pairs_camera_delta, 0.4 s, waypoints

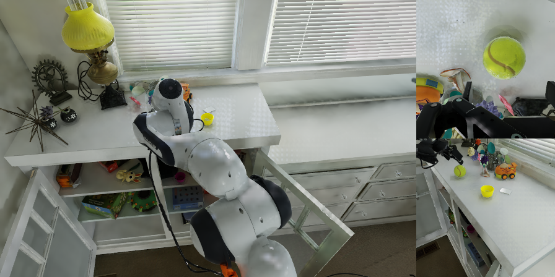R -212 -89 1074, -30 16 94, -89 32 -34, 87. Camera 793, 1 -71 -71

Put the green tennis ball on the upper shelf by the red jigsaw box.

position x=-7 y=+35 z=+48 rotation rx=-0.2 ry=+0.2 rz=-0.3
